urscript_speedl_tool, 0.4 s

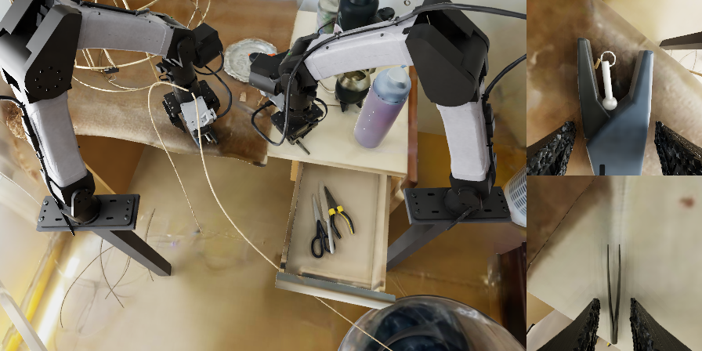R 61 734 462, 2 100 -2, 81 -1 59, 29. L -177 726 502, 4 99 -12, -89 -2 -46, 71. Camera 748, -2 90 44, 100 2 0

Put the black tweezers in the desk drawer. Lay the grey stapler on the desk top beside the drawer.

speedl(in_tool([0.000, 0.000, 0.000, 0.00, 0.00, 0.00]), a=5) # right
rq_move(178) # right
speedl(in_tool([0.000, 0.000, 0.000, 0.00, 0.00, 0.00]), a=5) # left
rq_move(60) # left
